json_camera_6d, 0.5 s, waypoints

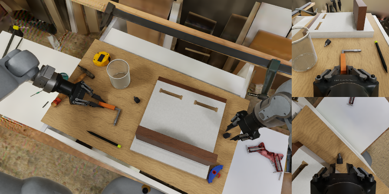R 293 131 749, -18 44 88, 35 86 -37, 29. L -164 28 816, 79 42 46, -30 90 -32, 20. Camera 1161, 0 -37 -93
{"right": {"position": [0.293, 0.131, 0.749], "rotation": [0.921, -0.238, 0.310, 0.346, 0.864, -0.365], "gripper": 0.029}, "left": {"position": [-0.164, 0.028, 0.816], "rotation": [0.543, -0.114, -0.832, -0.296, 0.901, -0.317], "gripper": 0.020}}

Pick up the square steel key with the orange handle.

{"right": {"position": [0.295, 0.121, 0.731], "rotation": [0.919, -0.243, 0.309, 0.349, 0.866, -0.358], "gripper": 0.030}, "left": {"position": [-0.164, 0.029, 0.816], "rotation": [0.543, -0.114, -0.832, -0.295, 0.901, -0.317], "gripper": 0.000}}
